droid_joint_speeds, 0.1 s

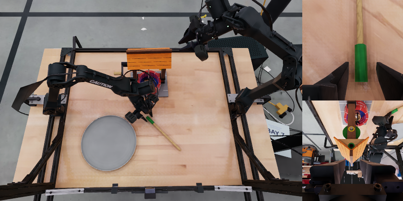R joints -41 83 88 -56 -31 -31, 168 -135 314, -2 77 -64, -100 -3 0, 31. L joints 6 119 72 -18 30 46, -44 2 25, -47 -42 -78, -68 73 1, 33. Camera -304 6 933, 36 -2 -93, -2 -100 2

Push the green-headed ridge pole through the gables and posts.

[0.00, 0.00, 0.00, 0.00, 0.00, 0.00, 0.60, 0.00, 0.02, -0.02, 0.05, 0.00, 0.00, 0.58]
